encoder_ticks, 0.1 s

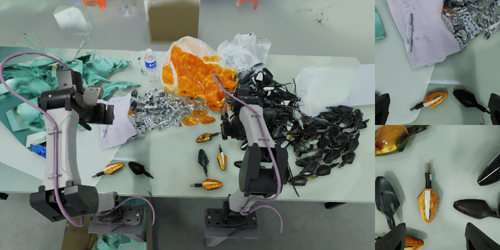R joints -2 90 76 -70 -2 -6, 298 -232 156, 10 4 -99, 8 -100 -3, 54. L joints 13 75 91 -79 6 11, 277 278 302, 46 0 -89, 1 -100 1, 90. Camera -163 -43 901, 57 0 -82, 3 -100 2
2025,3074,2909,1255,2024,1980,54,2201,2904,3084,1150,2118,2178,90

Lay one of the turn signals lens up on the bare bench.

2070,3208,2907,1300,2040,2031,54,2201,2904,3084,1150,2118,2178,90
